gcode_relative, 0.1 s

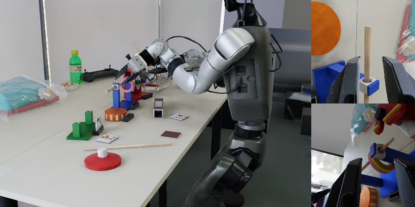R 375 -170 132, 89 42 -19, 2 -45 -89, 30. L 393 63 129, 70 30 -64, 66 4 75, 21. Camera -159 1178 400, 34 -90 -27, -93 -35 0

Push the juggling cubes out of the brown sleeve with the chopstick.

T1 G91 G1 X2.3 Y-5.1 Z5.3 A-3.7 B-0.2 C-0.9 S29.3
T2 G91 G1 X0.0 Y0.0 Z0.0 A0.0 B0.0 C0.0 S21.6
